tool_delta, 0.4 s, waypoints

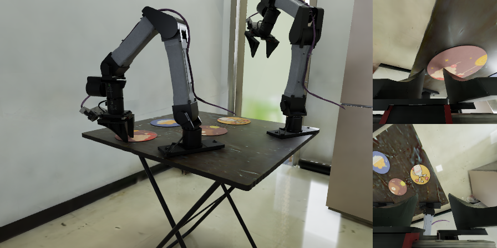R 346 -28 1307, -23 86 45, 90 1 44, 87. L -211 274 935, 1 100 4, 16 -4 99, 51. Camera 289, 0 23 97, 100 -1 0

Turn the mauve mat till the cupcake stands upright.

R500500500 L483493517506492508489
